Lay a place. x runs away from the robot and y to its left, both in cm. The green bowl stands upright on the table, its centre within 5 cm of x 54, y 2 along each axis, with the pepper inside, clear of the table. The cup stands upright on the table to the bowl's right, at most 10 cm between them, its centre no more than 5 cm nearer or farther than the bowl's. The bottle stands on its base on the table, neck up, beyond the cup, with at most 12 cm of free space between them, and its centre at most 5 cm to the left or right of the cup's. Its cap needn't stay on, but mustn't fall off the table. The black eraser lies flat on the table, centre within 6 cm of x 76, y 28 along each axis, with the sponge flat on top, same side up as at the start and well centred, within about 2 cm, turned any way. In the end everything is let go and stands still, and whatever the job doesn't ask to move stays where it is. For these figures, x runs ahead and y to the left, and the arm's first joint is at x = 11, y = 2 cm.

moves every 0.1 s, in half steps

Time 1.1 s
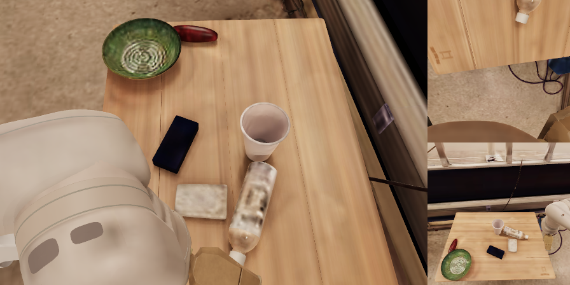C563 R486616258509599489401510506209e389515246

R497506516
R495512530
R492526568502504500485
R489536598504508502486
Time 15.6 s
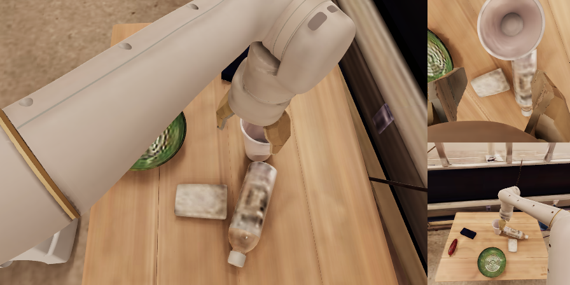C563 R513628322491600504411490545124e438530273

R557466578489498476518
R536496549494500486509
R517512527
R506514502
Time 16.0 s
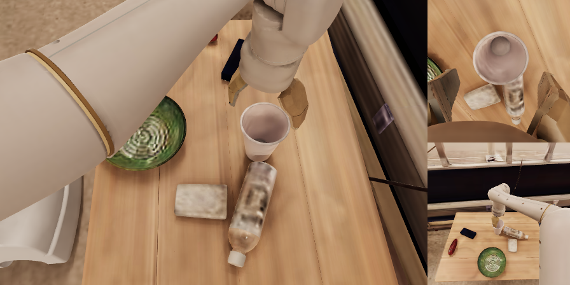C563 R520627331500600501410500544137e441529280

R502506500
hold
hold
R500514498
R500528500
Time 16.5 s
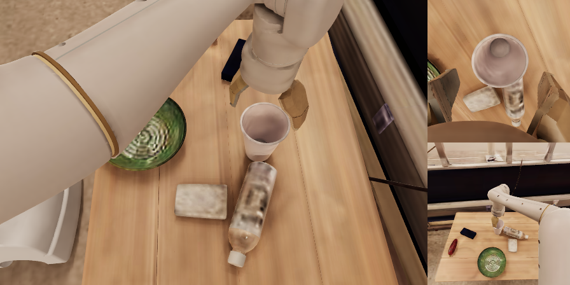C563 R520628332500600501411500545137e442529280

R498548500
R498560498
R496552498
R496538498
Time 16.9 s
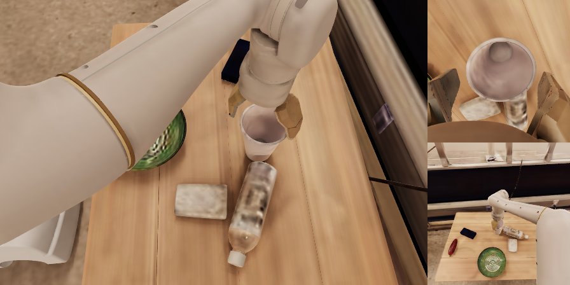C563 R520638332500600501410500545137e445534280

R498522498
R498514496
R498508498500500500460
R498504498500500500460
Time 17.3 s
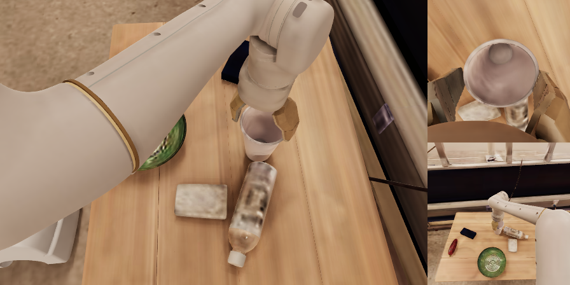C563 R520641332500600501410500545115e445535280

R498502498498500500460
R498502498500500502460
R498502498500500502460
R498502498500500500460
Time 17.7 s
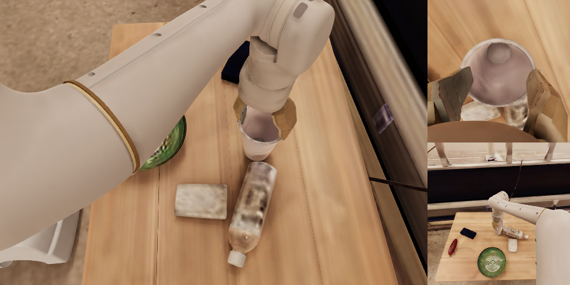C563 R520641332500600501411500545104e445535280

R498502498500500500460
hold
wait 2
R498484500
R498466500
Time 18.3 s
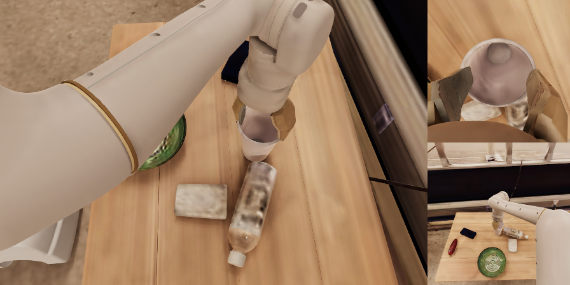C563 R520641331499600501411499545104e445535280

R476432509
R453408516
R417418525
R391440530
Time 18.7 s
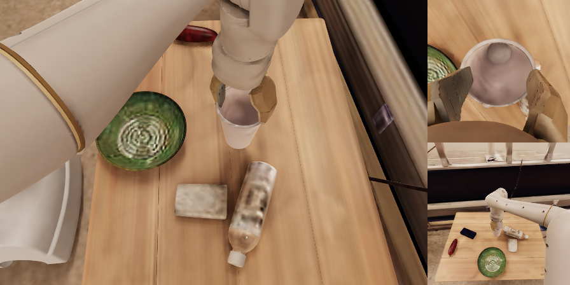C563 R509629333499600500411499545104e437525277

R377460532
R375470528
R376476498
R379476472
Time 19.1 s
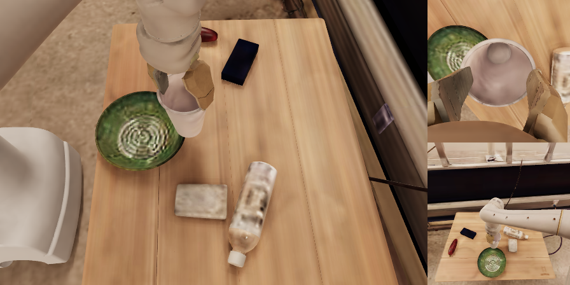C563 R479624336499600501410499545104e420513271

R400478429
R421478403
R446484380
R462488375
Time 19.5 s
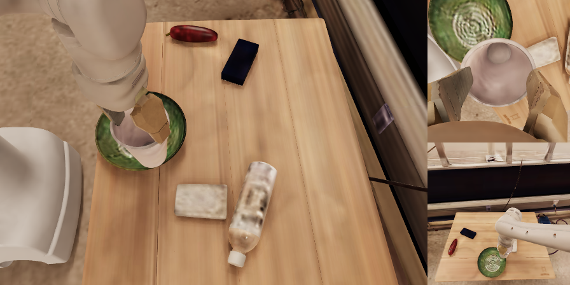C563 R464621316499600501410499543104e399506262

R470516377
R474542383
R481568417
R488582452
